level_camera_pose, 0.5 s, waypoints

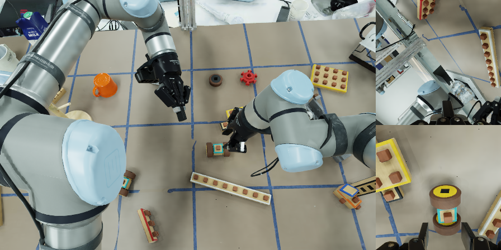R 84 703 269, -34 94 0, -4 -2 -100, 44. L -46 577 291, 27 35 -89, 56 70 45, 0. Camera 802, -5 91 42, 100 5 0
R521676317466594500496498400044 L488644323527535411556570545000

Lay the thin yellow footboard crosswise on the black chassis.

R527679331481598499443488418043
